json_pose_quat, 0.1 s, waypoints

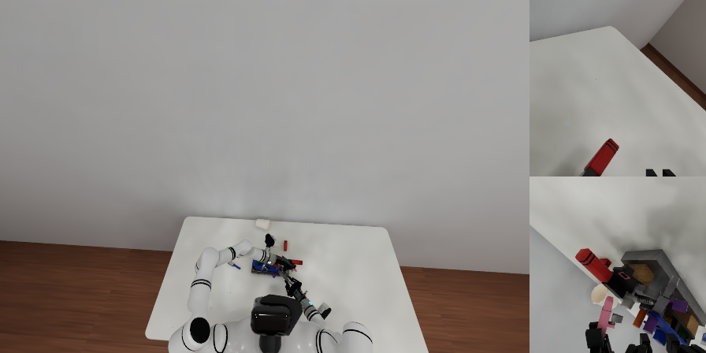R 281 -88 132, 79 46 -41, -62 61 -49, 21. L 352 -112 153, -2 -76 -65, -75 -42 51, 12. Camera -51 22 1338, 66 3 -75, 4 -100 0
{"right": {"position": [0.281, -0.088, 0.132], "rotation": [0.544, -0.439, 0.715, -0.010], "gripper": 0.021}, "left": {"position": [0.352, -0.112, 0.153], "rotation": [0.384, 0.825, -0.381, 0.164], "gripper": 0.012}}

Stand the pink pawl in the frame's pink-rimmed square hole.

{"right": {"rotation": [0.542, -0.440, 0.716, -0.011], "gripper": 0.022}, "left": {"position": [0.355, -0.116, 0.148], "rotation": [0.310, 0.806, -0.477, 0.163], "gripper": 0.000}}
